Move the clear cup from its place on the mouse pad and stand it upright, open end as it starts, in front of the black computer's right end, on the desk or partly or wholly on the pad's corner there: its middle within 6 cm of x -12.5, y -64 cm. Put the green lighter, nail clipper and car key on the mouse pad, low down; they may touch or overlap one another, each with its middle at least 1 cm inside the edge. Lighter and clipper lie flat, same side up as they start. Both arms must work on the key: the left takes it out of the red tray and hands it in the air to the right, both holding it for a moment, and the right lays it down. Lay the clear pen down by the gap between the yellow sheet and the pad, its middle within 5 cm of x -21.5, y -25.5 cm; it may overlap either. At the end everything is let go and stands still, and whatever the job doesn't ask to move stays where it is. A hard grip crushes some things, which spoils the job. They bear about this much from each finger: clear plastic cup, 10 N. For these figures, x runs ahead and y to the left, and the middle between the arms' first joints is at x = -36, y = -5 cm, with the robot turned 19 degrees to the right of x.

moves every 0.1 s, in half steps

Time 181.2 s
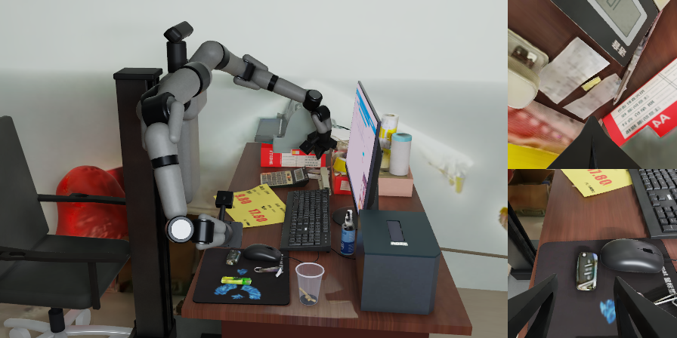C520 R487681607513547587599500485047e449592591 L564691792492593535431470566000e491602789

L580468447454456476500
L570490450452454478500
L562508454454454478500
L544538454456458482500
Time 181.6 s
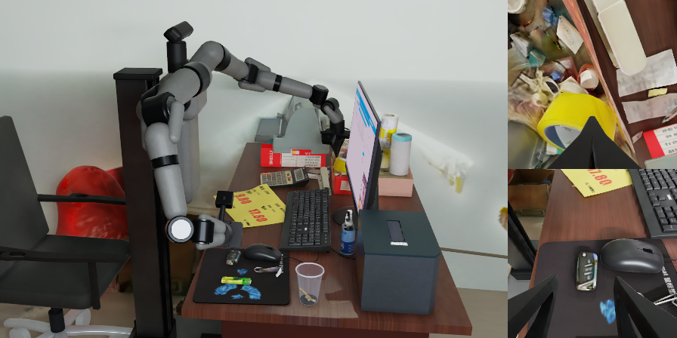C520 R487681607513547587599500485047e449592591 L582686780506600498410506542000e494606786

L534554451459462486500
L527552461469470491500
L524544472477478492500
L515522485488488495500
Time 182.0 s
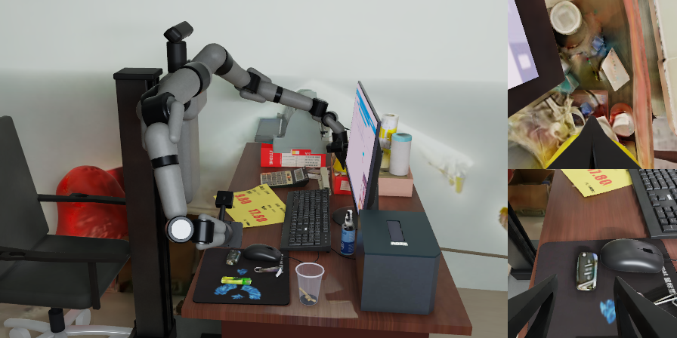C520 R487681607513547587599500485047e449592591 L587695773515597481405519524000e495614784

L504508496496494498500
hold
L502496502
L502496500
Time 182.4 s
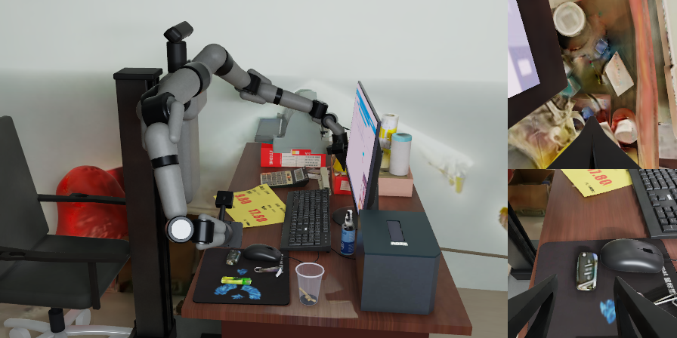C520 R487681607513547587599500485047e449592591 L587696773516597480405520522000e496615784

hold
hold
hold
L500504500500494498500
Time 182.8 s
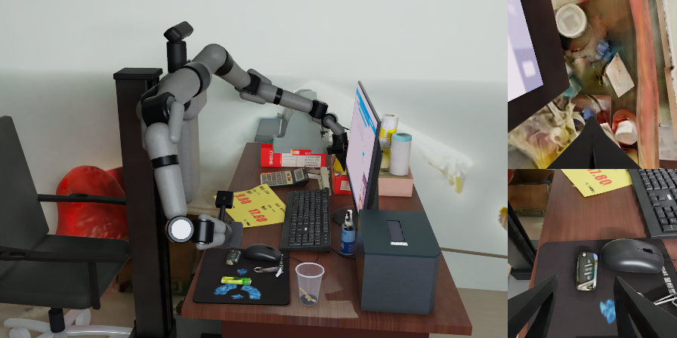C520 R487681607513547587599500485047e449592591 L587696772516597480404521521000e495615784

L498508500502490496500
L496512500504490496500
L492516503504490498500
L492516505504488498500
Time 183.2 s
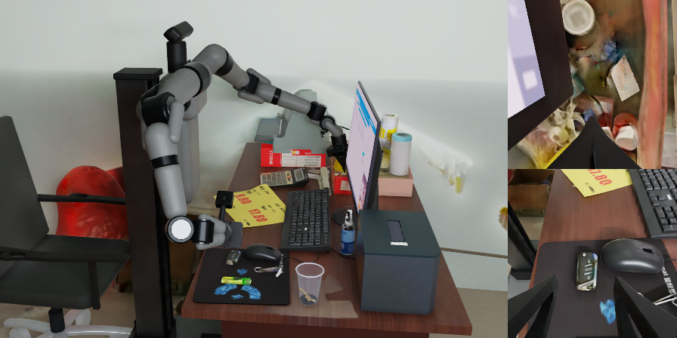C520 R487681607513547587599500485047e449592591 L588697772521596483404523514000e494614785

L494514503504488496500
L496514502502494498500
L496516500
L500516500
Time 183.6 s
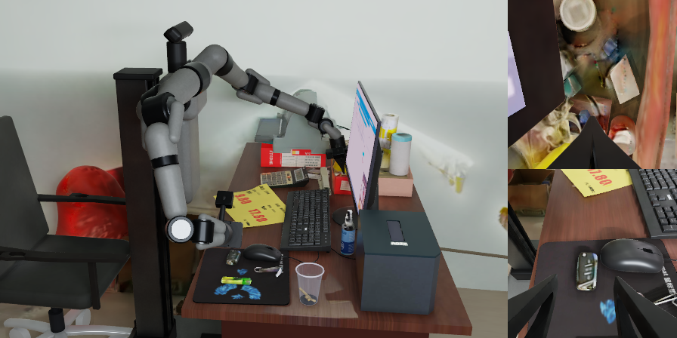C520 R487681607513547587599500485047e449592591 L587699773523596485404525510000e493615786

L500516500
L500514498
L502512498
L502512500
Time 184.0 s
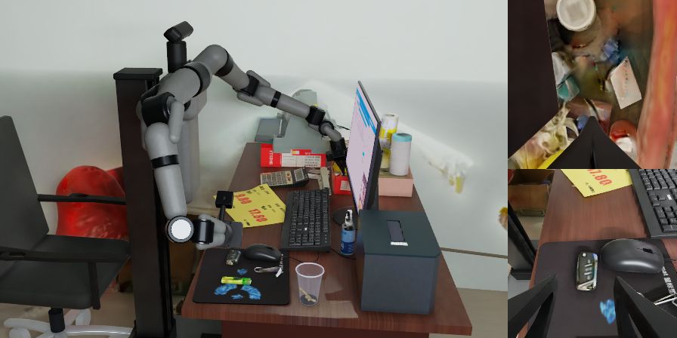C520 R487681607513547587599500485047e449592591 L588701773523596485403524509000e494616785

L502514500
L500512498
L498512500
L498514500
